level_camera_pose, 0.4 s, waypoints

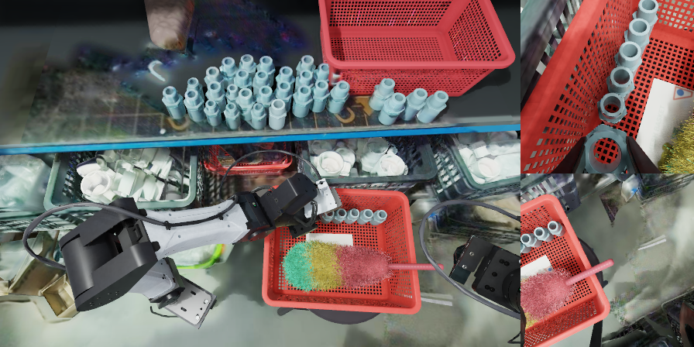R 356 498 70, 23 88 42, 88 0 -47, 98. L 134 720 237, 66 70 27, 33 6 -94, 24. Camera 800, 0 91 42, 100 0 0
R589624268523588542588500453098 L533680309566570527533506406024

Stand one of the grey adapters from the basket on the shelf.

L525658305563573527535505407000
